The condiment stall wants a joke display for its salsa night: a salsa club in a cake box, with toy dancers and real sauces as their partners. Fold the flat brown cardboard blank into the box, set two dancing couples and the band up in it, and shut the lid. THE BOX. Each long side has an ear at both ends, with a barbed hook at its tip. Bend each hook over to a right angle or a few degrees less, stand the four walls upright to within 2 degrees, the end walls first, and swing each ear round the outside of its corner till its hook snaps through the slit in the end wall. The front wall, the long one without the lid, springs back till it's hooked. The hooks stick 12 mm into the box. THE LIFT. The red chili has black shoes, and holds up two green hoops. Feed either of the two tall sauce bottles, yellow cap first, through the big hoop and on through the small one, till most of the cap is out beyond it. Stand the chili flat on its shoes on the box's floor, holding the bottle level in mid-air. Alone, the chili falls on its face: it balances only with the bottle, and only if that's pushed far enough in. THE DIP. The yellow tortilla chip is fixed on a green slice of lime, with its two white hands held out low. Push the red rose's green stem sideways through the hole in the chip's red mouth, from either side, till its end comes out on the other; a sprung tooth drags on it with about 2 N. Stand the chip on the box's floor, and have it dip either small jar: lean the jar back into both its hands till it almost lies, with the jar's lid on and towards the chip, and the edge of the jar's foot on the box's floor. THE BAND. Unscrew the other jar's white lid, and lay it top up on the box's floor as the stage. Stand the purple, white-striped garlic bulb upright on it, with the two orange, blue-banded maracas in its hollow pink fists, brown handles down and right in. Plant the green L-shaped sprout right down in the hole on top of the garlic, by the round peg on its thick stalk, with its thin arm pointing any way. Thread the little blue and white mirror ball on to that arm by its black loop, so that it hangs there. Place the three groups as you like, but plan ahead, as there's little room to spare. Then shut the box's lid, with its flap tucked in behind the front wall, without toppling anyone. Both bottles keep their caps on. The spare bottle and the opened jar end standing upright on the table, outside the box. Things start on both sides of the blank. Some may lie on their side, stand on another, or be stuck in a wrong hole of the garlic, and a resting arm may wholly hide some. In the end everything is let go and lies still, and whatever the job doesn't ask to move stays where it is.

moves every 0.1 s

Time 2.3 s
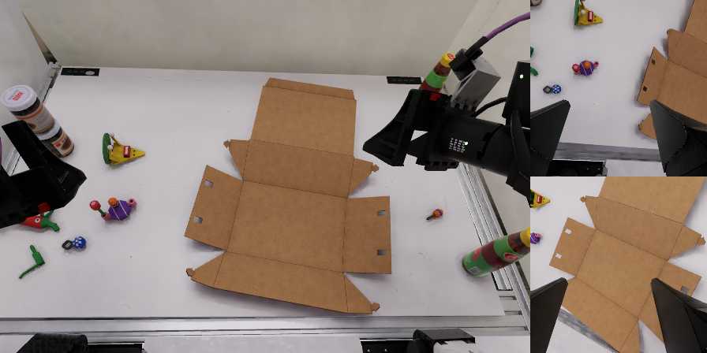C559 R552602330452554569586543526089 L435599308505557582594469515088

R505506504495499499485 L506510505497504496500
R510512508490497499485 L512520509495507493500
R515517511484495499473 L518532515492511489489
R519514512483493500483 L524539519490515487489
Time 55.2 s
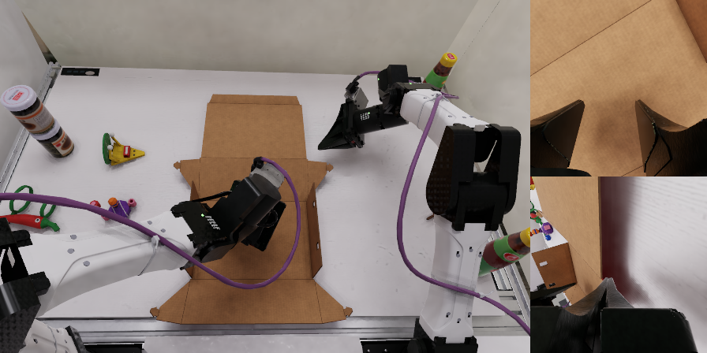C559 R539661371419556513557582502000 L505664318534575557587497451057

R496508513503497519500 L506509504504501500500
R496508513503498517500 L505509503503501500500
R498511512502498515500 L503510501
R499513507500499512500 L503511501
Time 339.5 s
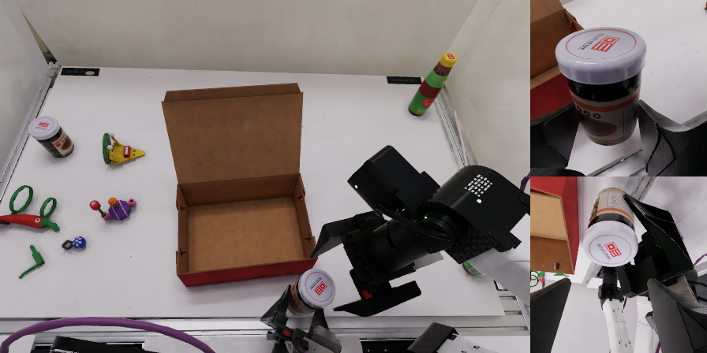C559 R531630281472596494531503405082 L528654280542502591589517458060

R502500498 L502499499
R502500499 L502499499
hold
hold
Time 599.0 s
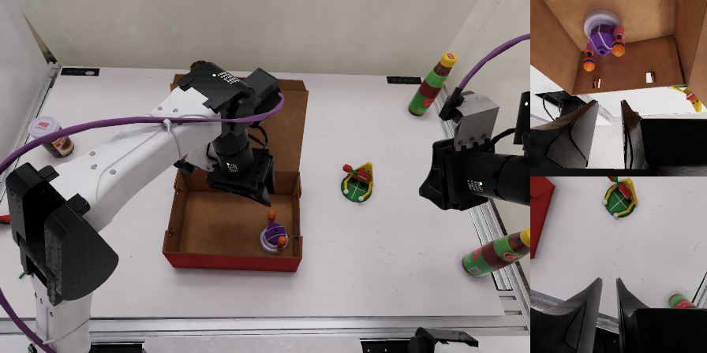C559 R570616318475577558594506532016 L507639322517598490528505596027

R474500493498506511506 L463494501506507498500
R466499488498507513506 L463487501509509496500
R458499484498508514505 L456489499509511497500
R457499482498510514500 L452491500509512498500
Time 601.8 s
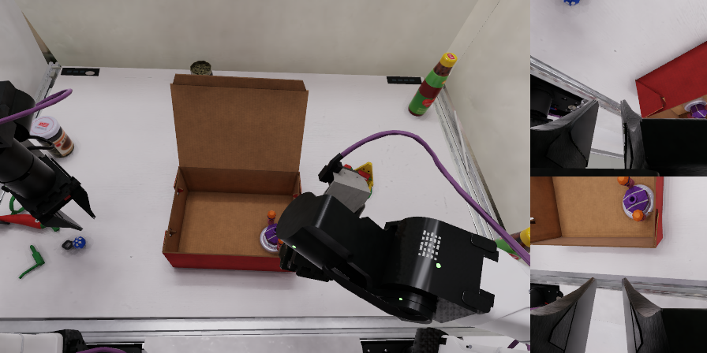C559 R515626294471579554591540490028 L427640310508600503564492576027

R501500505502503500500 L462500494506509506500
R502501503 L454501493506508507500
R503502503502502498500 L462501494505506506500
R503502503502502498500 L463500495505507507500
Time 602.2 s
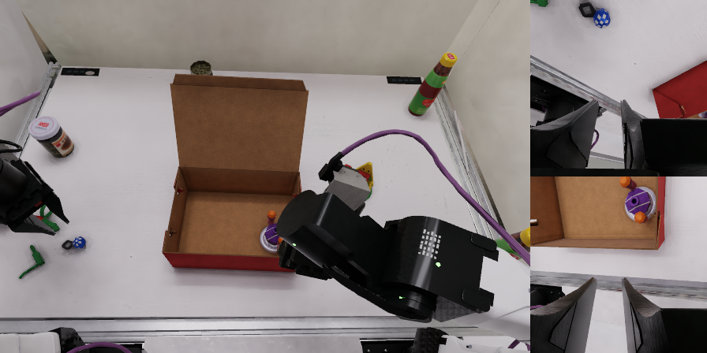C559 R515626295471579554591540490028 L416640308505600505567493574027

R503501503502502498500 L462500496505508507500
R503501503502502498500 L454500495505507508500
R503501503 L461500497505505507500
R503501503 L461499499504506508500
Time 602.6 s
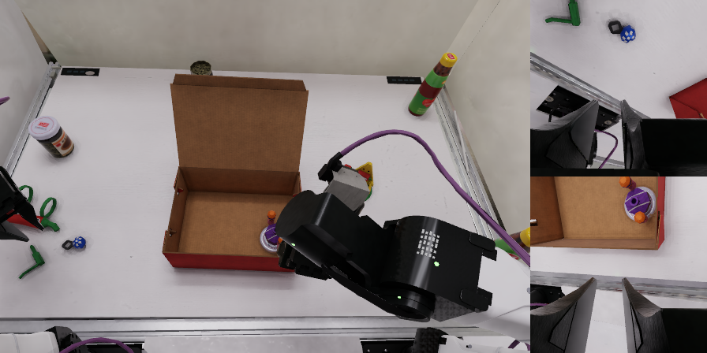C559 R515626295471579554591540490028 L405640305502600506570494571027

R503501503 L459499502504506508500
R503501502 L453499503504505509500
R503501501 L453508504503503509500
R502501501 L460515505503504508500
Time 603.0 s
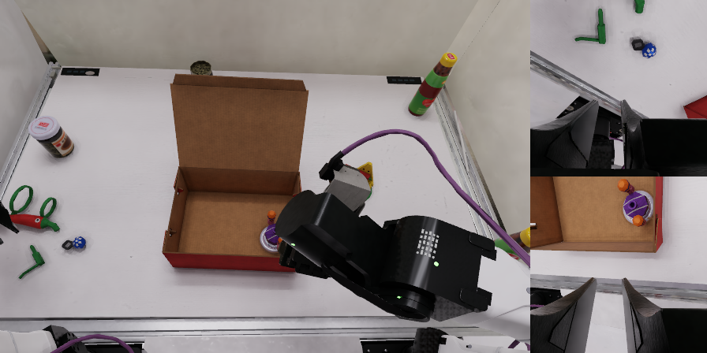C559 R515626296473578556591539490028 L394641304497600507572497570027

R502501500 L472524507503504506500
R502501500 L480531508503503505500
L486536507502502504500
R502501500 L488535509503501504500
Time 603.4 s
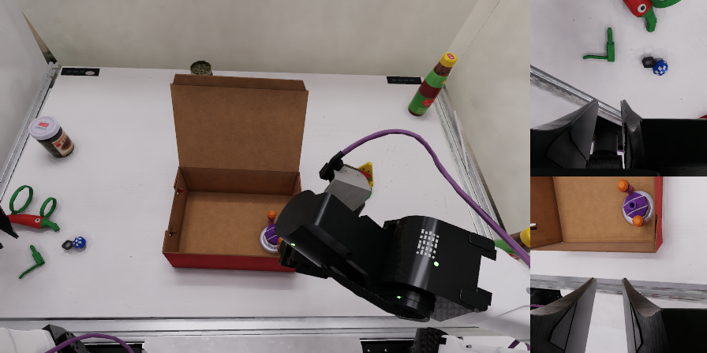C559 R515626296473578556591539490028 L390649304496600507573498568027

L488525509503501504500
L488522509504501504500
L489519508504500504500
L491520506503500504500
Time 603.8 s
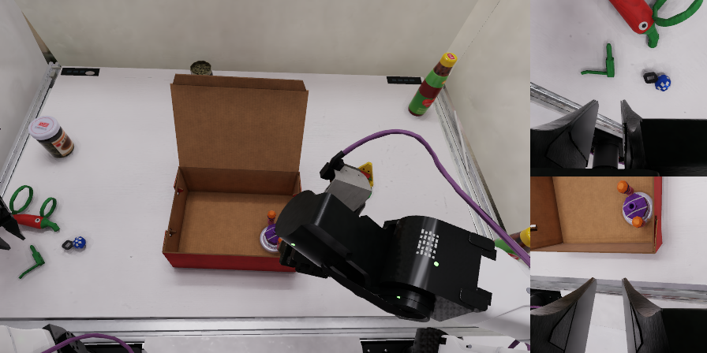C559 R515626296473578556591539489028 L389655306495600508574498567027

R501501500 L492519505502500503500
L492513505502500503500
L492512504502500503500
L493512503502500503500
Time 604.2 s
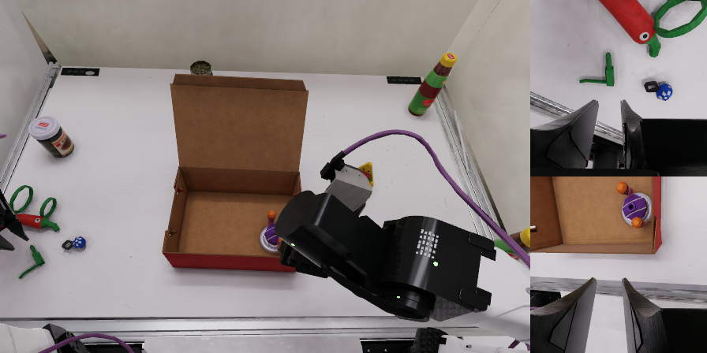C559 R516626296473578557591539489028 L389659307495599509574498567027

L493513502502500503500
L493514502
L493513502
L493510502
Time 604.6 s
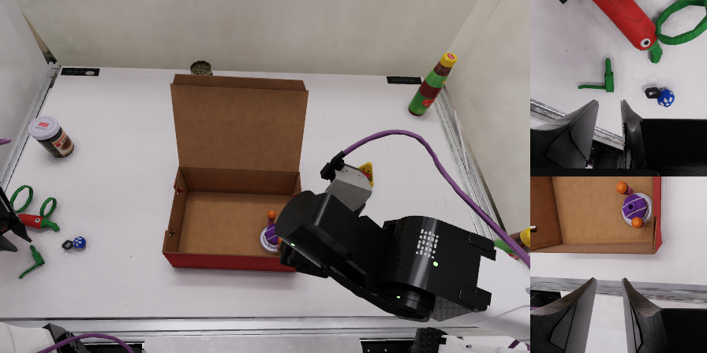C559 R516626296473578557591539489028 L388661307495599509574498567027

L494507502
L494505501
L495505501
L495505500
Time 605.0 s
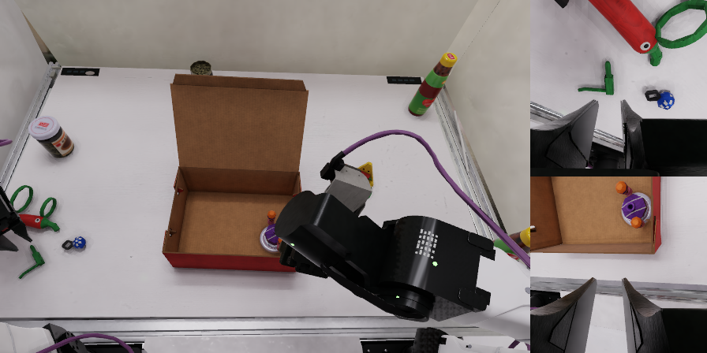C559 R516626296474578556591539489028 L388662307494599509574498567027

L495505500
L495505500
L495504500
L495505500
L495504500
L495504500
L495504500
L495504500
L495504500
L496504499
L497503499
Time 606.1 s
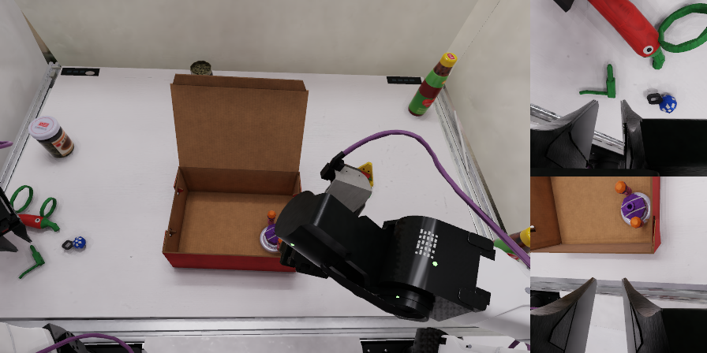C559 R516626296474578556592539489028 L387663307493599510574498567027

L498501500
hold
hold
hold
L498508502
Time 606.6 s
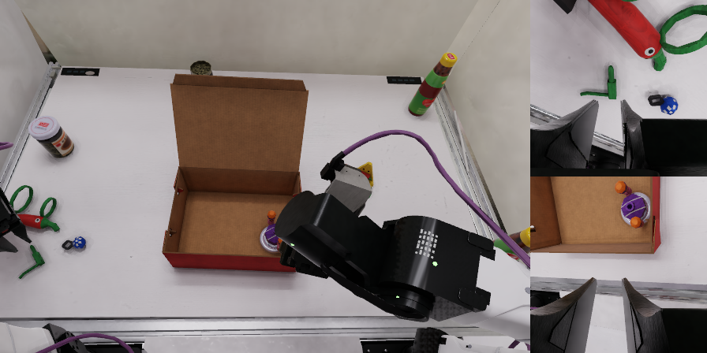C559 R516626296474578556592539489028 L387663307493599510574499567027

L498515503499500500500
L498516503
L498517503
L498514504
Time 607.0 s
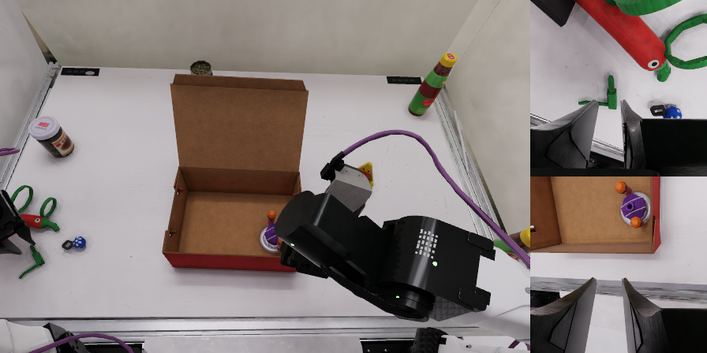C559 R516626296474578556592539489028 L386668308493599508574499567027

L498513504
L498510504
L499509503
L499508503
